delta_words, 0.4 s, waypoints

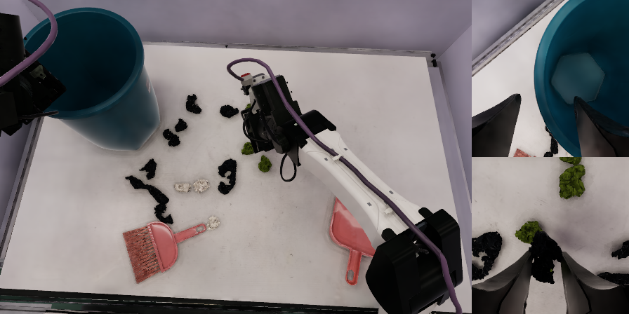R 65 682 293, -22 85 48, 92 1 40, 31. L -356 465 273, -53 63 56, 68 -7 73, 60. Camera 763, 0 94 34, 100 -1 0

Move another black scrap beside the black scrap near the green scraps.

R left 105 up 1 away 11 tipaway 4 cw 8 tipleft 1 close 4 L right 0 tipaway 0 close 1
